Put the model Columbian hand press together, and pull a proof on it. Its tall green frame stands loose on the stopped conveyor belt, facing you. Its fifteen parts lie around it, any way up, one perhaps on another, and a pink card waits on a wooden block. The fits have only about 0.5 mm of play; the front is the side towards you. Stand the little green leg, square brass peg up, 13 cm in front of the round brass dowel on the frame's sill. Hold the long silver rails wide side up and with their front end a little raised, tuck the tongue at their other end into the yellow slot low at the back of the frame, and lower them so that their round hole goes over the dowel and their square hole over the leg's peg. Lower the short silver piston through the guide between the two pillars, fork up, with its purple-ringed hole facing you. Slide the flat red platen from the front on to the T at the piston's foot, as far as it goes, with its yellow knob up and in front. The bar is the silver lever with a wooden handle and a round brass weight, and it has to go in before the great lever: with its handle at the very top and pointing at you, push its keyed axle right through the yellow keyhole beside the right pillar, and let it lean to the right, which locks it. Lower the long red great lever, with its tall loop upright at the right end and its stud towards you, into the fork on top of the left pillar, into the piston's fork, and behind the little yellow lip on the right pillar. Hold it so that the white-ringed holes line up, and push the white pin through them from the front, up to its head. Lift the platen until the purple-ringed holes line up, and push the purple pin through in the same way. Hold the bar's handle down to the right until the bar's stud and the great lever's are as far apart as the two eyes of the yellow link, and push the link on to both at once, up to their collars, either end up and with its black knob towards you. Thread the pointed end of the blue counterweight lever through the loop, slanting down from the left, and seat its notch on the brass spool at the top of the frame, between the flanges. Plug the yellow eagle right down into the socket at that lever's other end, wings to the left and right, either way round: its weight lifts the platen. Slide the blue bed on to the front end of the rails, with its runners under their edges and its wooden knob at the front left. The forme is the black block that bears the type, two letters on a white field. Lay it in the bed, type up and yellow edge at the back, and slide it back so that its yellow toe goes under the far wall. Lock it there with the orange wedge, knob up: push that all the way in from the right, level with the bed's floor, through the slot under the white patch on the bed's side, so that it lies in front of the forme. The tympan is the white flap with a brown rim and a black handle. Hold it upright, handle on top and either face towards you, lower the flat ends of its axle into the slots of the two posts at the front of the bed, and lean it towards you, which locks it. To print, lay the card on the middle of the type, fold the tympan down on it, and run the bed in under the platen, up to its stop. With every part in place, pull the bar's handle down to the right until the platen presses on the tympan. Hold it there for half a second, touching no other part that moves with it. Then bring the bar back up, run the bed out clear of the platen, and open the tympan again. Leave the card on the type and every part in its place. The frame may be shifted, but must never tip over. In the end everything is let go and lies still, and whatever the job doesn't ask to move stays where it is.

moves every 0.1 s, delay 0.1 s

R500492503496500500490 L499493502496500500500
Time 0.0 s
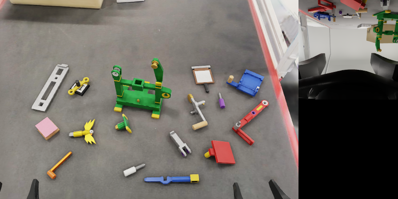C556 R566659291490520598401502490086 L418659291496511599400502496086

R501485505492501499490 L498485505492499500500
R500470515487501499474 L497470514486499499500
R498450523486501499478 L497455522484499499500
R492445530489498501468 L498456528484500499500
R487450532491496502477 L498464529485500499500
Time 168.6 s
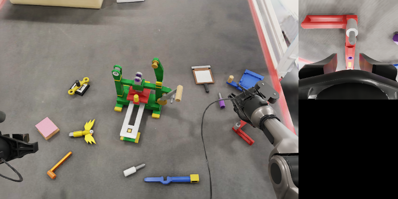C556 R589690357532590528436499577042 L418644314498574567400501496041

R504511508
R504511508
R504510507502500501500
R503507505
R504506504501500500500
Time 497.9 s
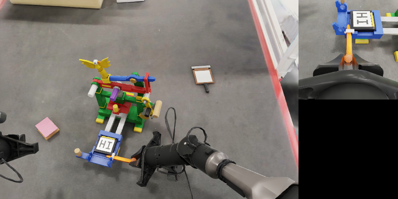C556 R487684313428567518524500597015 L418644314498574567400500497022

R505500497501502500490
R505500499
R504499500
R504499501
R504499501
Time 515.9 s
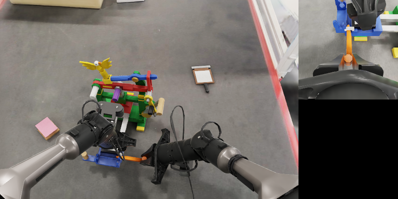C556 R496684314427567512516499599015 L471685329502596527401498515060

R504498502500496500490 L508504499498498499490
R504498504501495500490 L508504499499497500490
R503498504501494500490 L509504499499496500490
R503499503501494500490 L509502499500496500490
R503500502501494499490 L507499498501497500490
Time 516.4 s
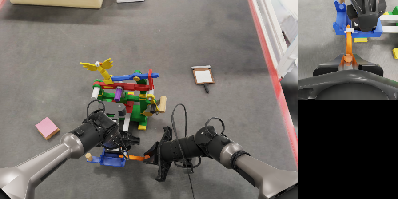C556 R498684315426567509512500599015 L474685328502596527401499510060

R502500501501496499490 L504499499
R500500501500497500490 L502500499
hold
hold
hold
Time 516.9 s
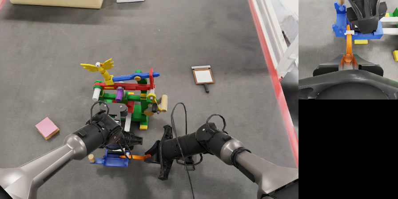C556 R498684316426567507509500600015 L476685328502596527400500507060

hold
hold
hold
hold
hold
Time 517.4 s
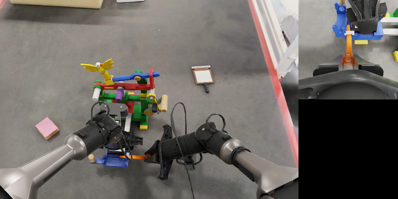C556 R498684316426567506508500600015 L476685328502596527400499507060

L499500500500500500514
L499500500501500500511
L499498501501500499523
L494498500500500500514
L493499499500500501507
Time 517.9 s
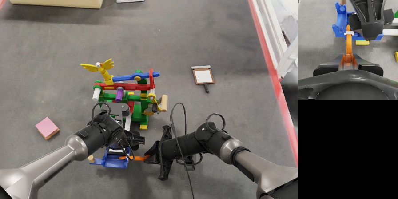C556 R498684315426567505507500600015 L478685329505595530400503507084

R501500502 L490499498
R501500502 L492490494499501503500
L493480490498501503500
L486471491499500503500
R501500502 L478466493
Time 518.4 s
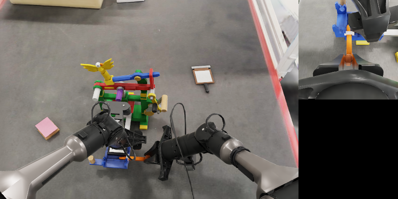C556 R498684315426567505506500600015 L480679328506595531400504508084

R501500502 L460468497501498501500
L447471500503498500500
L436472501506498500500
L433474500507498500500
L439477499508498501500
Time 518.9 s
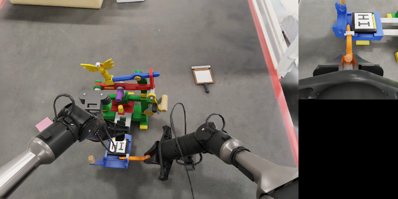C556 R498684315426567505506500600015 L466665329509592538400508506084

L446481497507499501500
L452486495506499502500
L454488493506499502500
L454489491507498503500
L454489489507498503500
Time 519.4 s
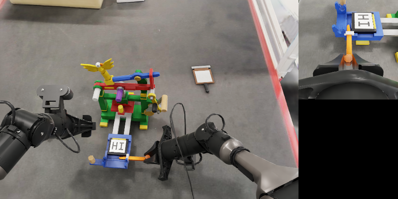C556 R498684315426567505506500600015 L446653328510585551400509504084

L467495493504499503500
L468496490504498503500
L466496487505498504500
L461495484506497504500
L467497488504498504500
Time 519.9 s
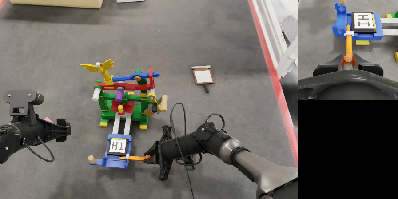C556 R498684315426567505507500600015 L432647322506580560400507501084

L472500489503498504500
L476503489502498505500
L478504490502498504500
L481505492501498504500
L483506495501499504500
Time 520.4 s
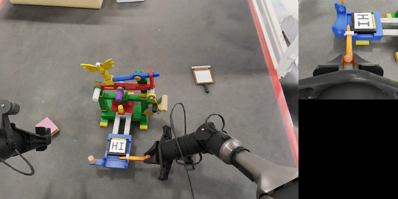C556 R498684315426567505507500600015 L424643317502575566400504498084

L486507497500499503500
L486507498499499503500
L488507499499499502500
L488508499499499502500
L488509498499499502500
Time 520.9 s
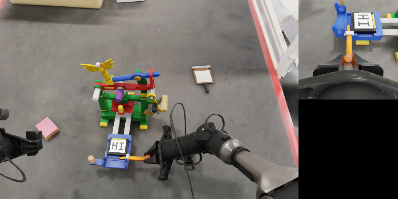C556 R498684315426567505507500600015 L421642314500573569400502497084

L490510500
L493510502
L494510504
L495510505497500501500
L495510505497500501500
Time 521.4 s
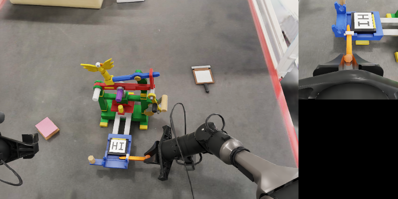C556 R498684315426567505507500600015 L419641313499572569400502497084

L495510505
L496510505
L498508504
L499504502
hold
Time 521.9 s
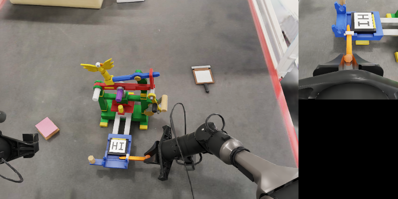C556 R498684315426567505507500600015 L418644314499574568400501497084

hold
hold
R497500499501501499490
R495500499502502499490
R494501498
R494502498501502499490
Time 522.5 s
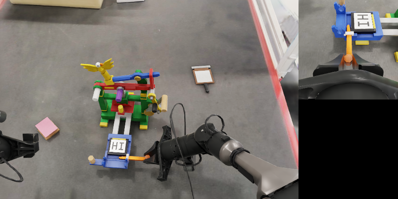C556 R497684315426567507508499600015 L418644314499574567400501497084

R493503500
R492503501
R492504503
R493504503
R492503504
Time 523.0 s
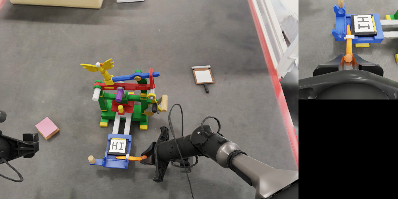C556 R495684315427567508510499600015 L418644314499574567400501497084

R491503503
R492503503
R492503503
R491503503
R492503503
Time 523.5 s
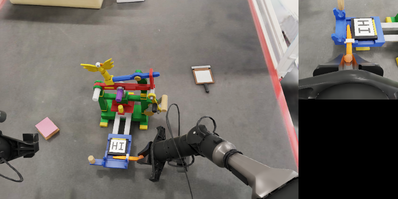C556 R493684315426567508510499599015 L418644314499574567400501497084

R491503503
R491503503
R490503503
R490504502
R490502501
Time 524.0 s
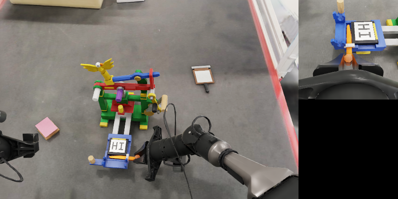C556 R490684315426567508510499599015 L418644314499574567400501497084

R491499501500498500490
R493499501
R495500500
R496500500
R496500500
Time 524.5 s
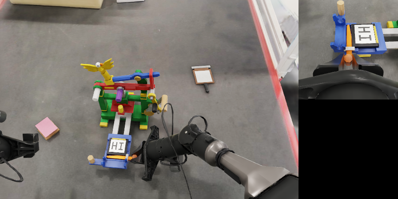C556 R488684316426567508510500599015 L418644314499574567400501497084

R496500500
R496500500
R497500500
hold
hold
hold
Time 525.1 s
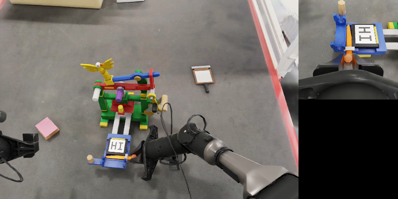C556 R487684316426567507509500600015 L418644314499574567400501497084

hold
R500499500500500500514
R501499500500500501511
R501499500499501501522
R503501499498501501515
R503501499498501501507
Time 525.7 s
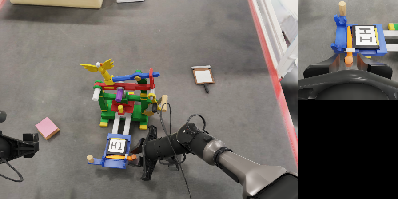C556 R487683315426567507508499600036 L418644314499574567400501497084

R503501499
R512493498
R520486497500500499500
R528482498502499498500
R532480499504498497500
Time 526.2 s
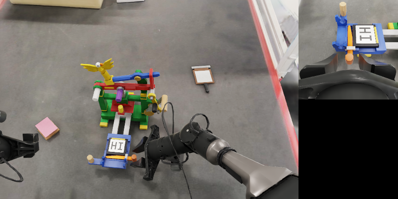C556 R489681315426567506508500600039 L418644314499574567400501497084

R539489500508495494510
R545498501512492491510
R549504501515489489514
R550507501516488488510
R536506501512491491500
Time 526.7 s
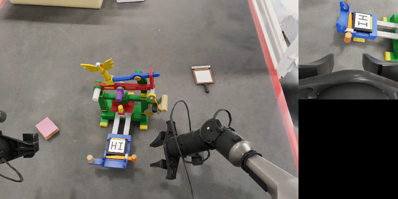C556 R505677315432572508497486599056 L418644314499574567400501497084

R536507500511491490509
R540507499512490488509
R535507499510492490500
R538508498510491489509
R542509497511489488509
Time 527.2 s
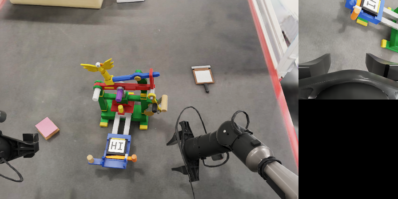C556 R519678315441580511480472594071 L418644314499574567400501497084

R536509497509491489500
R538509501510490487510
R541509504512489486509
R537508512513490486506
R529507519512491488500
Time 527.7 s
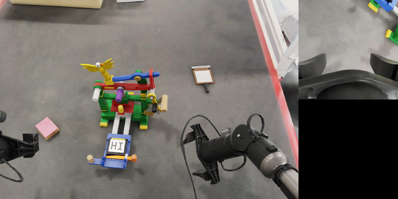C556 R532679314450586514463465586084 L418644314499574567400501497084

R522506524511493490500
R520504530512494491500
R518504534512495491500
R516503537513495491500
R515502539513494491500
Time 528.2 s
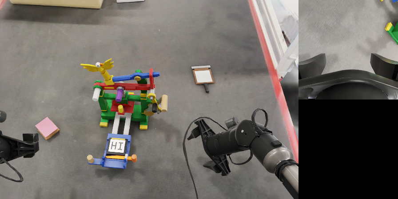C556 R538680322458589519449459575085 L418644314499574567400501497084

R515502540514494491500
R515501541514495491500
R515500541514495491500
R515498541515495490500
R515497541515495490500
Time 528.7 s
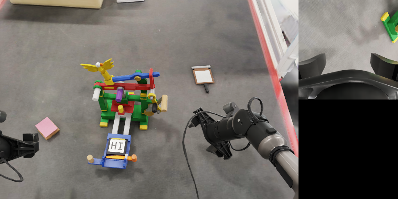C556 R540680333463589526439455566085 L418644314499574567400501497084

R515496542516495490500
R515495542516494490500
R515494542516494490500
R515493542516494490500
R515491542517495490500
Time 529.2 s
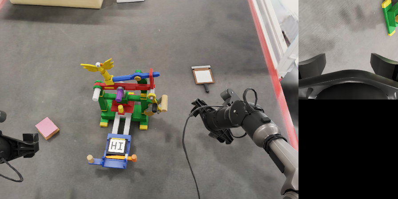C556 R543680345468589534429454554085 L418644314499574567400501497084

R516490542517495490500
R516488542517495490500
R516487543518495490500
R515486543518495489500
R515484542518495489500
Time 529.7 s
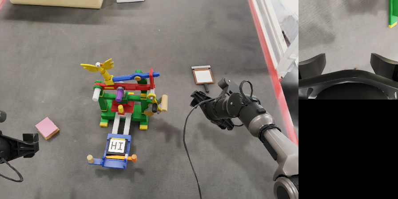C556 R545680356473587541421456542085 L418644314499574567400501497084

R515483542519494489500
R515481542519494489500
R515480542519494489500
R515478542519495489500
R515477541520495489500
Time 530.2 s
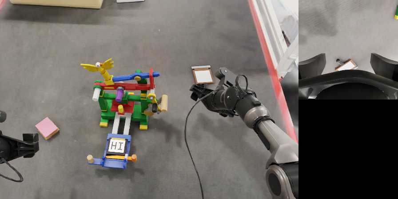C556 R548680368478585549412461528085 L418644314499574567400501497084

R515476542520495489500
R515474541521495489500
R514472541521495489500
R514471540521494488500
R514469540521494488500
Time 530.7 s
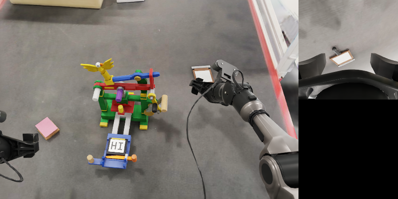C556 R550680377482581555407468517085 L418644314499574567400501497084

R515470545523493486500
R516470550524491484500
R514470541521493487500
R514474537519493487500
R513476535518494487500
